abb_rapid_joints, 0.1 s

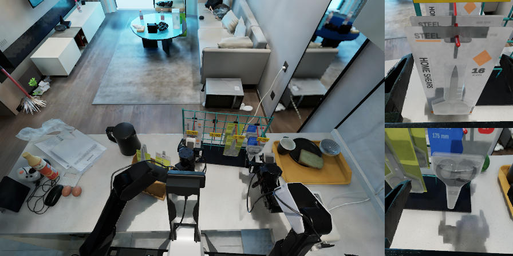R joints 7 89 -21 -67 -10 1, 408 -313 274, 94 -5 -34, -5 -100 0, 100. L joints -51 124 -74 -56 48 7, 473 2 285, 97 -5 -23, -5 -100 -1, 87. Camera -43 -19 1051, 62 2 -79, 6 -100 1
T_ROB_R: MoveAbsJ [6.9,89.1,-21.1,-66.6,-9.9,1.4], vmax, fine, tool0;
T_ROB_R: g_MoveTo 100.5;
T_ROB_L: MoveAbsJ [-50.7,123.6,-74.3,-55.8,48.0,7.2], vmax, fine, tool0;
T_ROB_L: g_MoveTo 87.4;

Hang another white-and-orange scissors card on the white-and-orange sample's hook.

T_ROB_R: g_MoveTo 100.6;
T_ROB_L: MoveAbsJ [-50.0,124.2,-76.1,-54.6,47.3,7.0], vmax, fine, tool0;
T_ROB_L: g_MoveTo 47.0;
